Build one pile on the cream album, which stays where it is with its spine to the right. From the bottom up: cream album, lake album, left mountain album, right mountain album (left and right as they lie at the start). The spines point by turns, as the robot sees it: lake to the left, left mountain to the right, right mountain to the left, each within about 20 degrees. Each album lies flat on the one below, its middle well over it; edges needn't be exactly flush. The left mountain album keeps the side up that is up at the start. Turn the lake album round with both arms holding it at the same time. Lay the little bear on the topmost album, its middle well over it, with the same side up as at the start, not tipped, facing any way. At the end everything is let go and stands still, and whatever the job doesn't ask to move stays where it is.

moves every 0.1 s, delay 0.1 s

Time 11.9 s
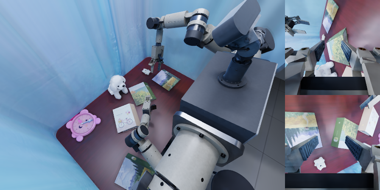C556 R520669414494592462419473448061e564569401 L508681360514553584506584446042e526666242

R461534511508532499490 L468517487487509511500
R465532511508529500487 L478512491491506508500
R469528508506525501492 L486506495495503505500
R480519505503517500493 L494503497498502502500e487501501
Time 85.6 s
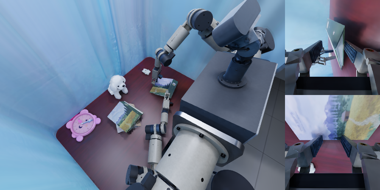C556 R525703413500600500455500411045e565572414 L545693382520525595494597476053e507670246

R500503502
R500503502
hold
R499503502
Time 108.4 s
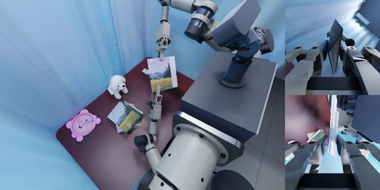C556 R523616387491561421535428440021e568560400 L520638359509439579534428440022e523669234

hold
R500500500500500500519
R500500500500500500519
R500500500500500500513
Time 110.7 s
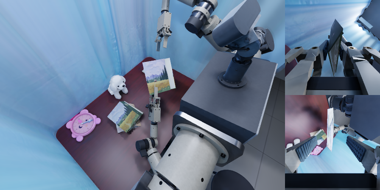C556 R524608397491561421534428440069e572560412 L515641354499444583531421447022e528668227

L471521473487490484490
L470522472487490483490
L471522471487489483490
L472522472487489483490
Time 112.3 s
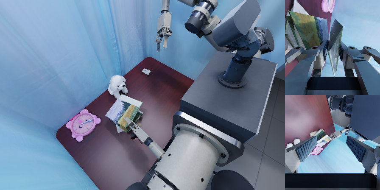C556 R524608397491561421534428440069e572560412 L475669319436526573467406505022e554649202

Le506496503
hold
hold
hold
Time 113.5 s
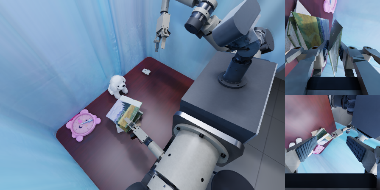C556 R520611398485562423530429437069e571560411 L475671319437529572465406507022e554649203

R456525510503520501500 L499508501
R451529511503523500500 L499504500
R450529510503523500500 L500502500500500500514
R449530510504523500500 L500501500500500500506
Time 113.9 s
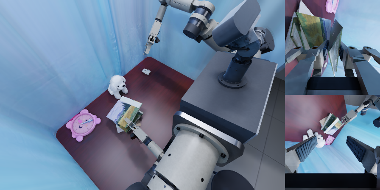C556 R499622403461565435509432427069e568563405 L475674319437530572465407508022e554649204

R455532514504523500500 L500502500500500499509
R461534517505523500500e502487492 L500502500500500498500
R472538524506523499500 L500502500501499495506e503498503
R483537524505521500500 L501503500501499493500e503498504
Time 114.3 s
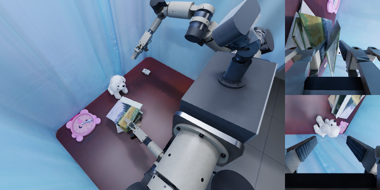C556 R480637412441569459480438424069e566562399 L475675319438532572462408508032e553650204

R489544533508523499500 L501504500501499493506
R494546534508523498500 L500502500502499494500
R501544533508521498500 L503502496501500495500
R508544531509520498500 L506501493500500497500
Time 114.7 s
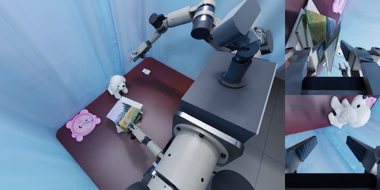C556 R475657427432573491453448429069e567560399 L475676319440536572453412506038e554649204

R520543529512517497500 L510500488e512484489
R530541525514514496500 L514500483
R537538523515512496505 L515501481
R541536519515510495505 L515501482
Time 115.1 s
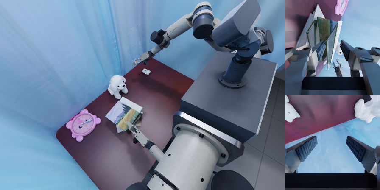C556 R485675441437574524433465435069e565563401 L480676313441537572452413505038e558643199

R543529507515506496505e497515514 L517501481
R546523499518501496500 L519501479
R543516491518497496500 L516501482
R540510486517495496500 L512502486
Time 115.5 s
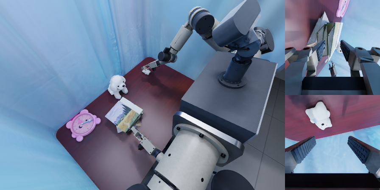C556 R505686445444567548427487433074e564569408 L487676305441537572452413505038e562633191

R527506489511496497500e494515497 L505501493
R515504493505497498500e499510510 L501501498
R508502497503499499500
R501501498
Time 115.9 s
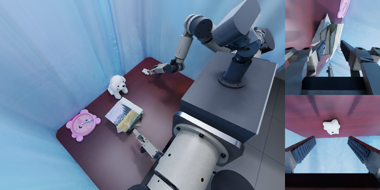C556 R515688442444561555430499429074e561575405 L489676302441537572451413506038e563628189

R500500500
hold
hold
R498504502
R496507504
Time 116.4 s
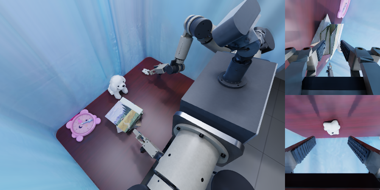C556 R515689441444561555430500429074e561576406 L489676302441537572451413506038e563628189

R492513509e504515523
R489519513e506521530
R492519511
R493515509
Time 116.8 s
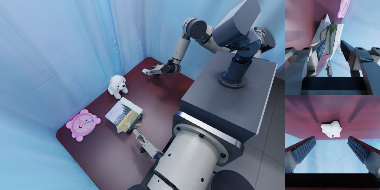C556 R511695445443561555430500429074e562583413 L489676302441537572451413506038e563628189

R493512508e506514519
R494510508e508514523
R494510508
R494510506
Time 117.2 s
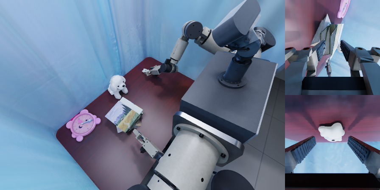C556 R508700449444561555430500429074e564589419 L489676302441537572451413506038e563628189

R496507505
R498505503e507508514
R499502501500500500494e506506514
R500501500499500500494
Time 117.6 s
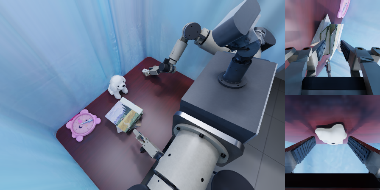C556 R506702451444561555430500429073e565593422 L489676302441537572451413506038e563628189

R500500500500500500489
R500500501500500500490
R500500500500500500493
hold
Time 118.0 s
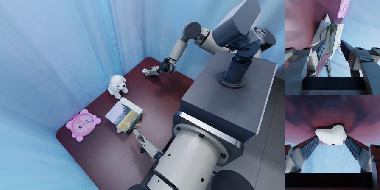C556 R506702451444561555430500429062e566593423 L489676302441537572451413506038e563628189

hold
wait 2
R500500500500500500494
R500500500500500500494
R500500500500500500489
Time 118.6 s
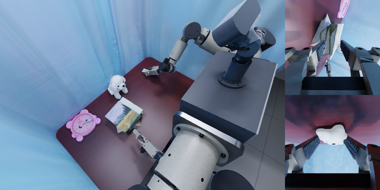C556 R506702451444561555430500429057e566593423 L489676302441537572451413506038e563628189

R500500500500500500489
R500500500500500500492
R500500500500500500494
R500500500500500500494
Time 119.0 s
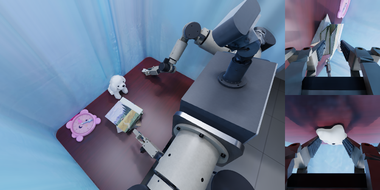C556 R506702451444561555430500429051e566593423 L489676302441537572451413506038e563628189

R500500500500500500494
R500500500500500500504
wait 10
R500497500
R500494500
R498486495500498500500
R496480490500496499500
R492477478501492499500e501481500
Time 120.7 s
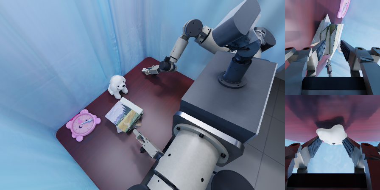C556 R506698449443562554431500427050e566589423 L489676302441537572451413506038e563628189

R488475467502489500500e500481497
R485476456502486500500
R482478449502483499500
R482478447502482499500
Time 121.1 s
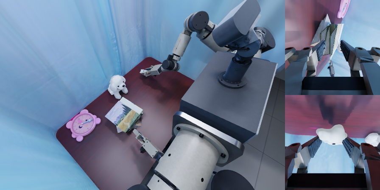C556 R500688433434561544446503416050e565580419 L489676302441537572451413506038e563628189

R482478447502482499500
R482478447502482499500e500483490
R483478447502482499500e501484493
R482480446501483499500
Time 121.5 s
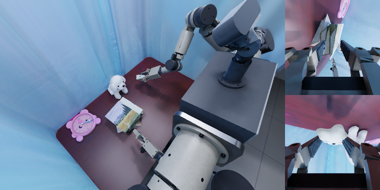C556 R492678408425562525472506404050e564571412 L489676302441537572451413506038e563628189

R482483448501484499500
R483488448500485499500
R483491449499486499500e498497490
R484494449499487498500e497501491
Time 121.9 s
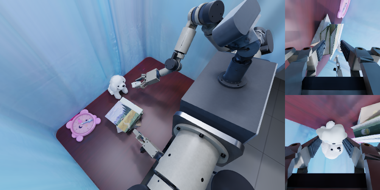C556 R486673388423563509494507400050e564566406 L489676302441537572451413506038e563628189

R484497449498488498500
R483497449498488498500
R484497450498488498500
R484497451498487498500
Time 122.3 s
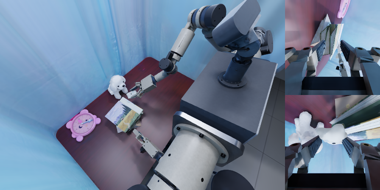C556 R477671362425566490517503401050e562567399 L489676302441537572451413506038e563628189

R484498449497487498500e493527508
R486498457498490499500e493530508
R488499462497492498500
R492499474498494498500
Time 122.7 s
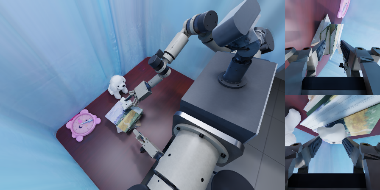C556 R471670341430567474534500406049e559576400 L489676302441537572451413506038e563628189

R495500486500497500504
R498500493
hold
hold
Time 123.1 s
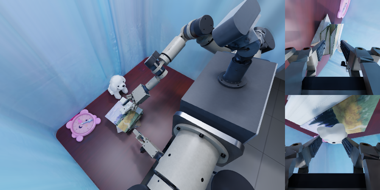C556 R469669335432567471538499408048e558582400 L489676302441537572451413506038e563628189

hold
R497505499
R495511498
R495515497
R495518497
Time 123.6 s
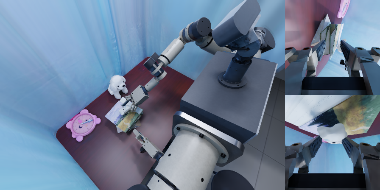C556 R468672335432567471538499408047e558587401 L489676302441537572451413506038e563628189

R498513498499500499504
R500508499499500499504
R500504500500500500514
R500501500500500500507
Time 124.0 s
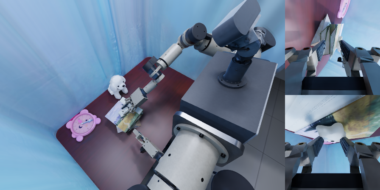C556 R467677334432567471538498408042e557593401 L489676302441537572451413506038e563628189

hold
hold
hold
hold
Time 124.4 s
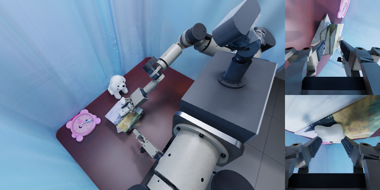C556 R467677334432567471538498408048e557594401 L489676302441537572451413506038e563628189

hold
R500500500500499500511
R500500500500500500511
R500500500500500500508
hold
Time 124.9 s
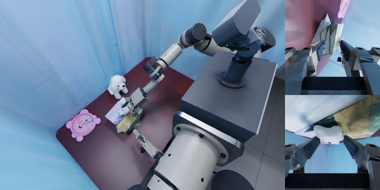C556 R467677334432567470538498408058e557594401 L489676302441537572451413506038e563628189

hold
hold
hold
R500500500500500500517
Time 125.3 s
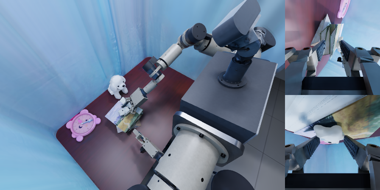C556 R467677334433567470539498408058e557594401 L489676302441537572451413506038e563628189

R500500500500500500517
R500500500500500500512
hold
hold
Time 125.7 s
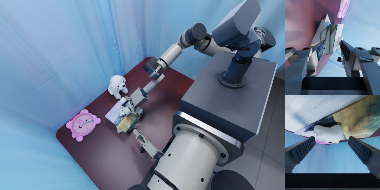C556 R467677334433567470539498408075e557594401 L489676302441537572451413506038e563628189

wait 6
R502498501
R503495501
R505489502
R508484504
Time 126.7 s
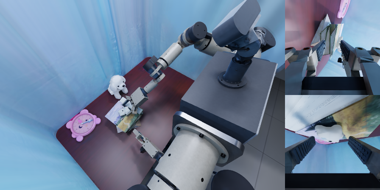C556 R468676334433568470539498408075e558591402 L489676302441537572451413506038e563628189

R513477506e504466504
R516472507e506459504
R517471510
R519469509
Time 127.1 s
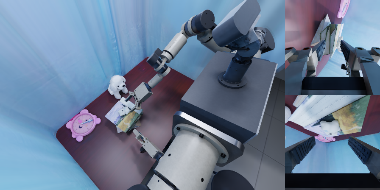C556 R474666337433568470539498408075e560578405 L489676302441537572451413506038e563628189

R514477506e510467500
R508486503e507473493
R503494503
R500498501
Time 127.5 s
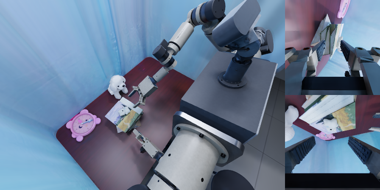C556 R479657339433567470539498408075e563567406 L489676302441537572451413506038e563628189

hold
hold
hold
hold
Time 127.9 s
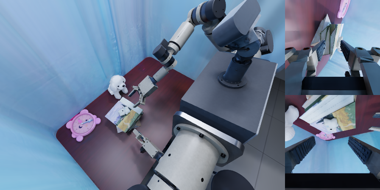C556 R479657340433567470539498408075e563566406 L489676302441537572451413506038e563628189

hold
hold
hold
hold
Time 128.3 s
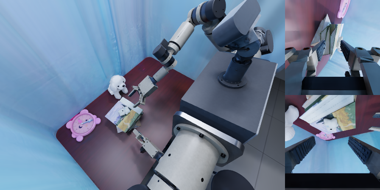C556 R479657340433567470539498408075e563566406 L489676302441537572451413506038e563628189

hold
hold
hold
hold
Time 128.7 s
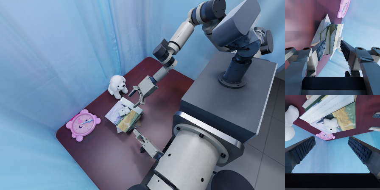C556 R479657340433567470539498408075e563566406 L489676302441537572451413506038e563628189

done
